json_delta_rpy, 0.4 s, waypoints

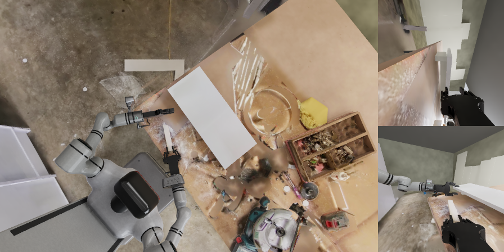R 240 49 38, 45 83 -33, 88 -47 1, 23. L 365 186 78, 86 -50 -9, 7 -6 100, 44. Camera 293 -31 1509, 6 7 -100, 75 -66 0

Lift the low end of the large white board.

{"right": {"position": {"x": 4.2, "y": -105.0, "z": -0.9}, "rotation": {"roll": -0.3, "pitch": 0.8, "yaw": -21.2}, "grip": 0.29}, "left": {"position": {"x": -6.0, "y": -110.9, "z": -5.4}, "rotation": {"roll": -0.5, "pitch": 1.1, "yaw": -5.2}, "grip": 0.68}}
